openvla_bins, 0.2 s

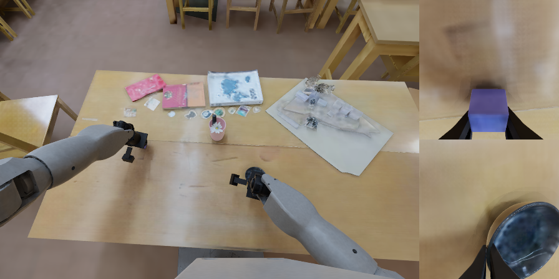R 187 193 870, 7 21 98, 25 -95 19, 4. L -318 15 982, 7 22 97, -97 -21 12, 30. Base. Head 0 63. Camera 902, -1 -45 -89

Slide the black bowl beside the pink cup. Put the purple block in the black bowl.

129 127 125 125 129 121 0 134 127 118 125 129 126 30 128 128 128 128 128
